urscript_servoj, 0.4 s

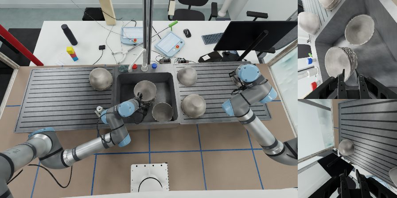R joints 71 -69 116 -104 91 -165, 657 -575 414, 52 -45 -73, -8 82 -56, 36. L joints -34 -130 -101 -104 -91 43, 548 59 205, 48 -21 -85, -78 34 -53, 35. Camera 164 29 1186, 37 -3 -93, -3 -100 2
servoj([1.2475, -1.2079, 2.0270, -1.8147, 1.5909, -2.8753]) # right
rq_move(151) # right
servoj([-0.5883, -2.2748, -1.7555, -1.8115, -1.5811, 0.7462]) # left
rq_move(153) # left

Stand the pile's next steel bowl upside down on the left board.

rq_move(149) # right
servoj([-0.5837, -2.2893, -1.6772, -1.8797, -1.5766, 0.7358]) # left
rq_move(162) # left
